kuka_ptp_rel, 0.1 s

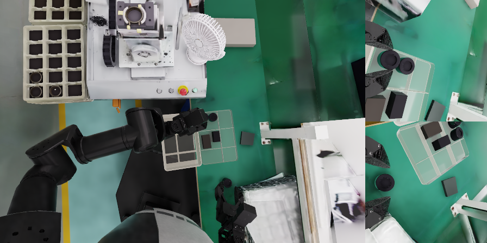R joints 63 -29 8 -148 -34 29 -38, 179 -217 53, 61 -5 -79, -9 -100 0, 54. L joints -24 32 -53 -110 42 50 10, 416 -32 34, 45 -54 -71, -76 -64 0, 37. Camera 279 79 884, 11 -4 -99, 31 -95 7

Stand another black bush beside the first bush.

R: GRIP(54.2)
L: PTP_REL {A1 0.03, A2 -0.01, A3 -0.14, A4 0.17, A5 -0.18, A6 -0.23, A7 -0.08}
L: GRIP(27.1)
